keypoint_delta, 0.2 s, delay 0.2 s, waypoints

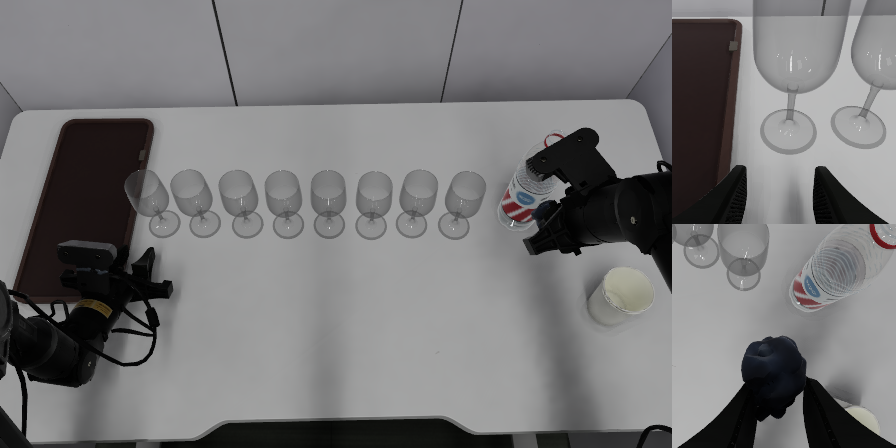R 271 623 334, -3 91 41, 90 -16 41, 24. L -314 812 379, 12 46 88, 99 -2 -13, 36. Camera 866, 0 88 47, 100 0 0

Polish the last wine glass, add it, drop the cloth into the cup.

R607548498539511465500522435 L499442480509493500501492504
